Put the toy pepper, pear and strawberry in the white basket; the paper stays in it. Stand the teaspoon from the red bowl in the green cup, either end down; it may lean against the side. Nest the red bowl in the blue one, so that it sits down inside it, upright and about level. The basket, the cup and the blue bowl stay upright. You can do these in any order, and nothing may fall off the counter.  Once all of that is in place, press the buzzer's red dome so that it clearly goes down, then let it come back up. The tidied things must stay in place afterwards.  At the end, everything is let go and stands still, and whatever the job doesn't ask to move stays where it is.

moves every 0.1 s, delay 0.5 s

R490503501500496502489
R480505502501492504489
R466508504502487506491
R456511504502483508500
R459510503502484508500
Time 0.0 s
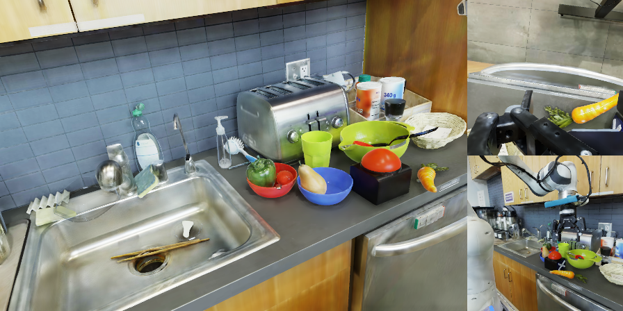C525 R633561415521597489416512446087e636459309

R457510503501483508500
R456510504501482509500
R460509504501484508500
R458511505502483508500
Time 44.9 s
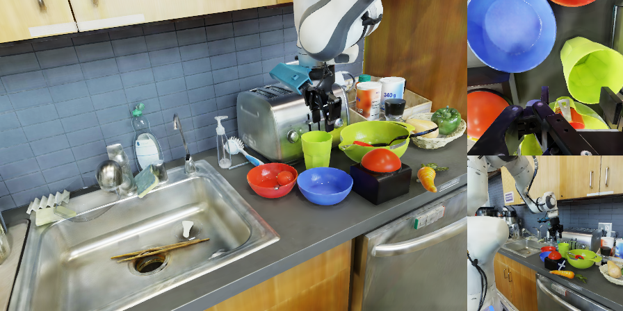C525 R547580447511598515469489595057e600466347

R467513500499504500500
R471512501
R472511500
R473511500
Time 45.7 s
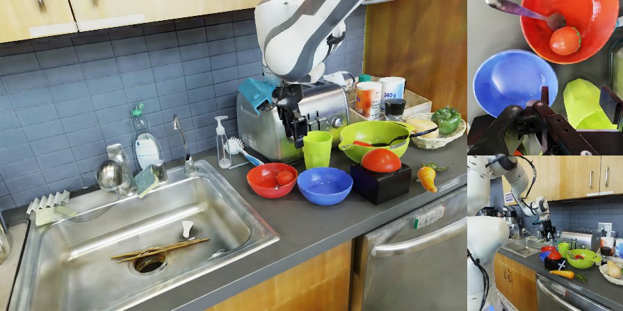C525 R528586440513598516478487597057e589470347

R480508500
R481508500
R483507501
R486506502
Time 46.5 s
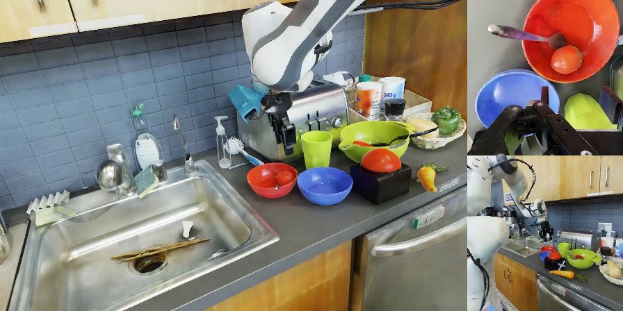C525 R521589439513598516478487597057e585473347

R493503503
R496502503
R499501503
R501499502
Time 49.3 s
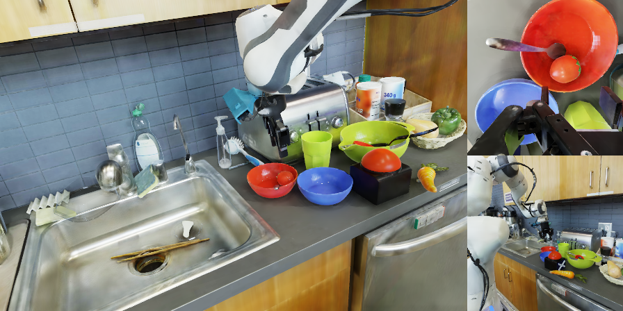C525 R518591439513598514479489597057e582475349

R497533511
R497531511
R497524510
R497522510
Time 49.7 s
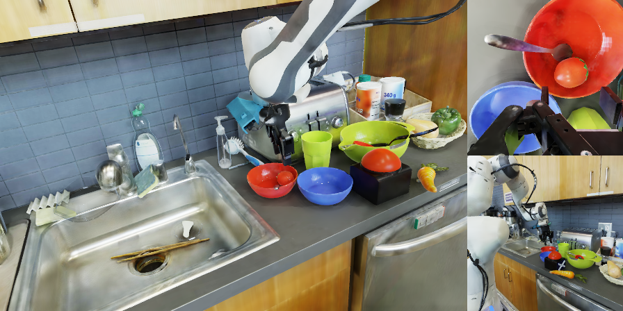C525 R520598439512598513475490596057e581477350

R497520510
R497519510
R497519510
R497518509
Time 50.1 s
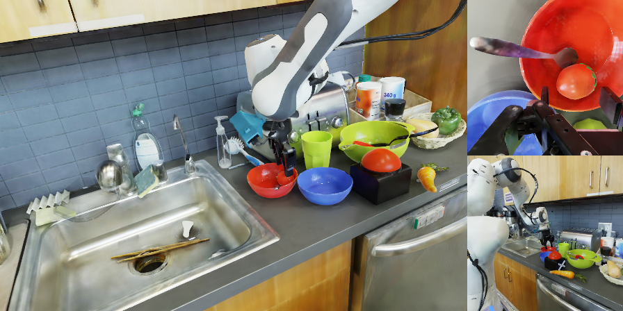C525 R521606440512598513474490596057e578480352

R497518509
R497518509
R497518509
R497515509
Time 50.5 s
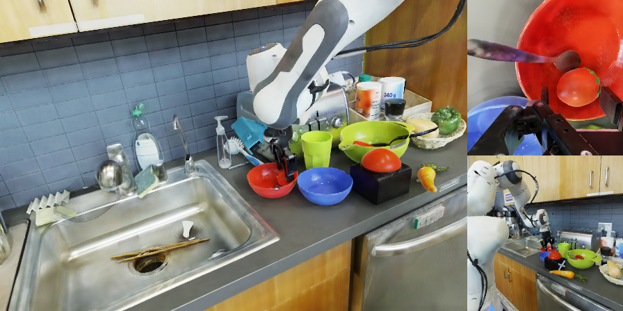C525 R521610440512598514474490596057e577482354

R497512509
R496509508
R496508508
R496507508
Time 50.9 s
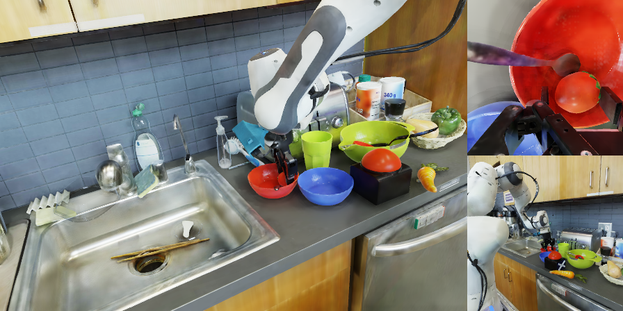C525 R522613441512598514474490596057e576483354

R496505506
R497503505
R497501502
R498499501
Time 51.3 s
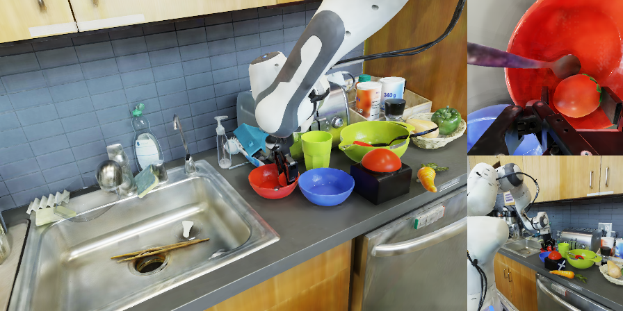C525 R522615441512598514474490596057e575484355

R499498500
R500498499500500500460
R501498499500500500460
R501499498500500500460
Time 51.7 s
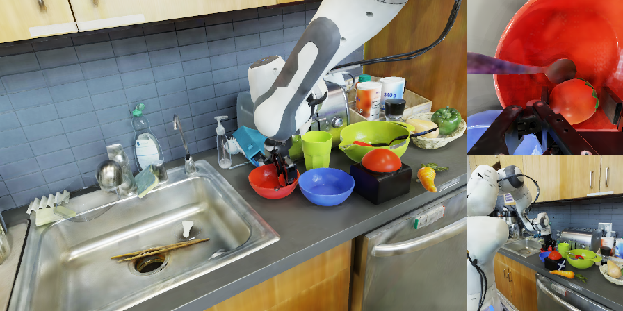C525 R521617443512598514474489596057e574486356

R502499498500500500460
R502499498500500500460
R502499498500500500460
R502499498500500500460
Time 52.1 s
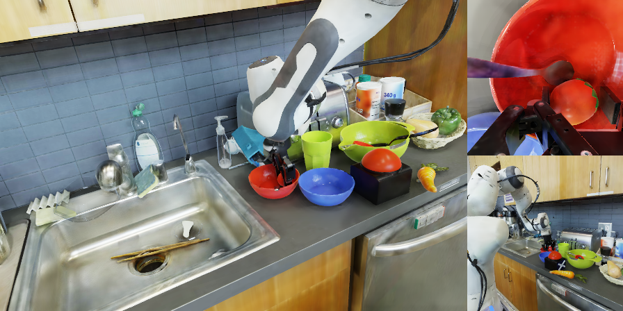C525 R520617443512598515474489596051e573486356

R502499498
R502499498
R502499498
R502499498
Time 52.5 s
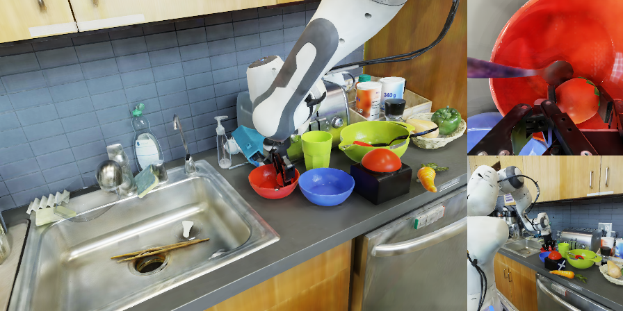C525 R520617443512598515474489596044e573486356

R502499498
R502499498
R502499498
hold
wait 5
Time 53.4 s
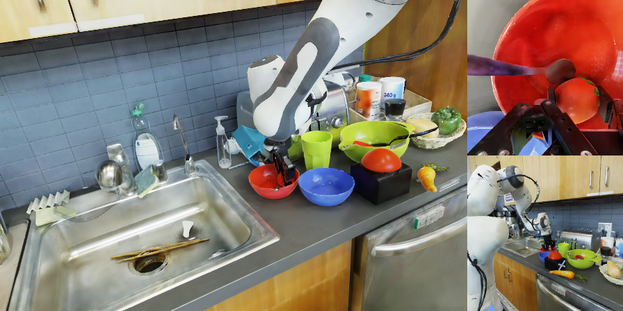C525 R521617443512598515474489596044e574486356

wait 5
R498485499
R497471497
R495450494499497499490
R496435490499494498490
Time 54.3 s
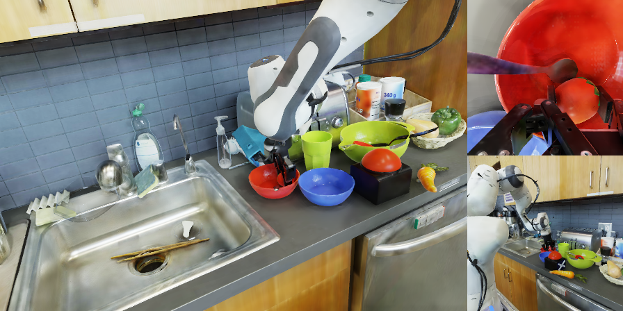C525 R521616443511598515474489596044e574485356

R502426491498489497490
R509423493498484497490
R527432502497481496490
R542442509497480496490
R552462514497482496490
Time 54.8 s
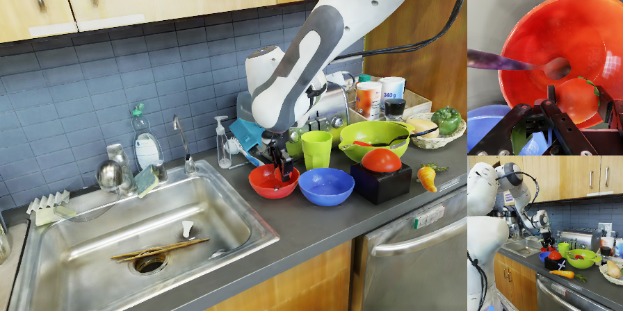C525 R519609442510598516472488595044e577482354

R554479517497483496490
R552490517497485496490
R549497517497485496490
R547499518498485497490
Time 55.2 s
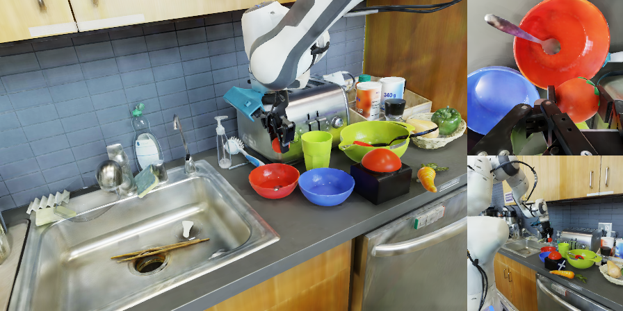C525 R520587442509598517457489589044e586473350

R545500520498485498490
R545500521499485498490
R545499522499485498490
R544499522499485498490
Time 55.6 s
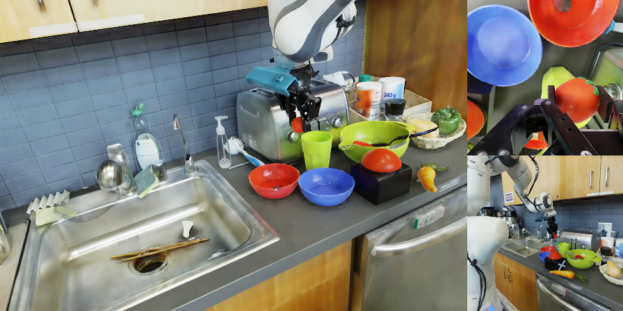C525 R535579447509598516442492581044e595468349

R544499522499485499490
R544499523499485499490
R544499522499485499490
R543499522499486499490
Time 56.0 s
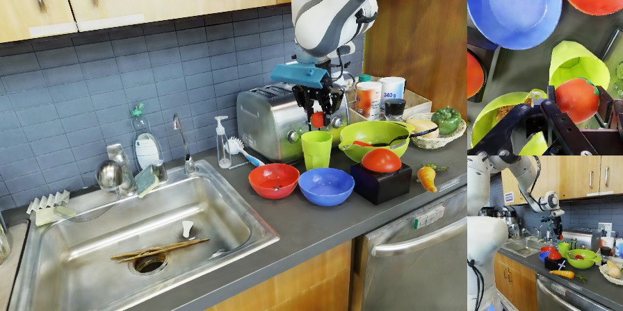C525 R548579453510598515430496571044e600467350

R543499522499486499490
R541499522499486500490
R541500522498486500490
R541500522498486500490
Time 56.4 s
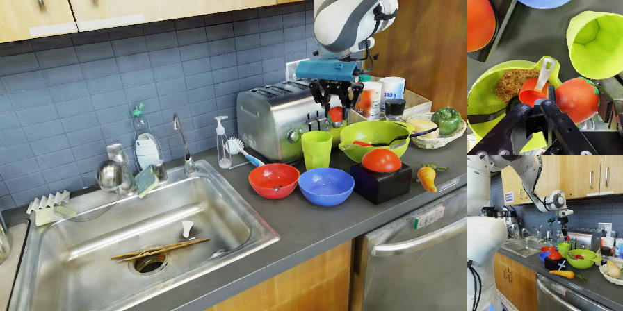C525 R562579459509598515420498560044e604466351

R541500523498486500490
R541500525499486500490
R541500527499486500490
R541500528499486499490
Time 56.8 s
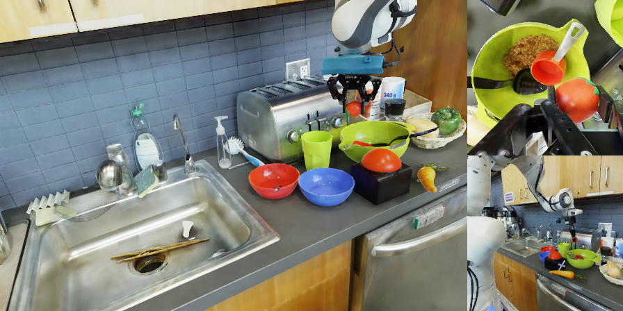C525 R576578465509598516412501547044e608466353

R541501530499486499490
R540501532499486498490
R540503534499486498490
R540504535499486498490
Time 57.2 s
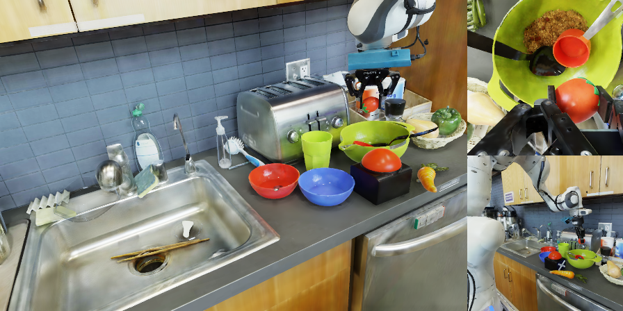C525 R591578471508599515405503531044e611466355

R541504535498486498490
R540505535498486498490
R540505535498486498490
R540505534497485498490
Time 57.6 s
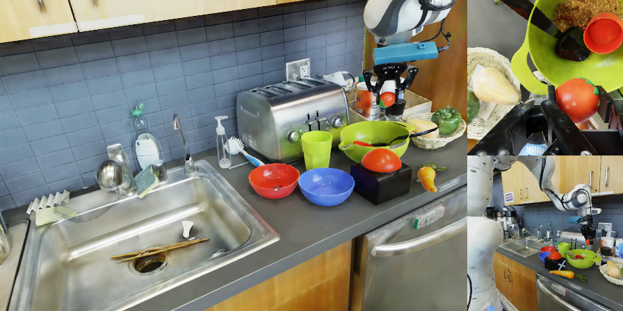C525 R603577475507599515402504519044e613466357

R539505533497485499490
R539508534497486499490
R539511534497486499490
R538514534497486499490
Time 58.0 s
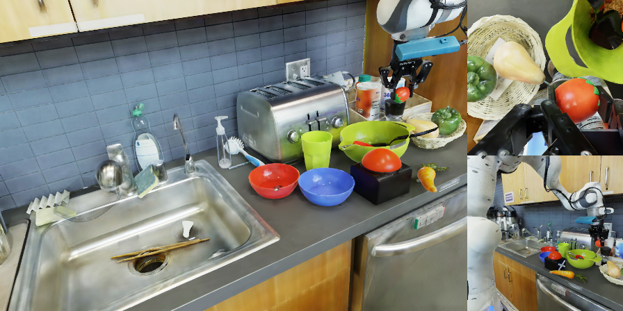C525 R616577482506599516400506504044e615468361

R535522534497485499490
R533528534496485499490
R531533533496486499490
R525540531497486499490
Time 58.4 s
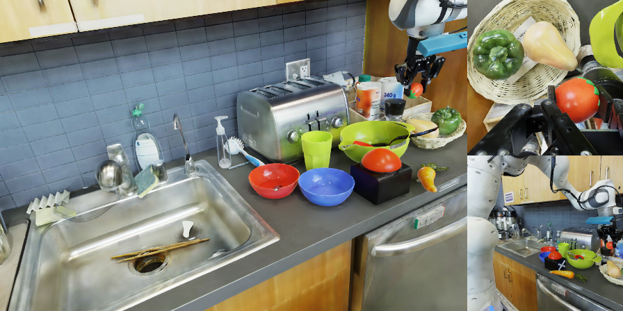C525 R631578489506599516401508487044e618471368

R520546529497487499490
R515547527498488499490
R510537525499491500490
R507533524500495501490
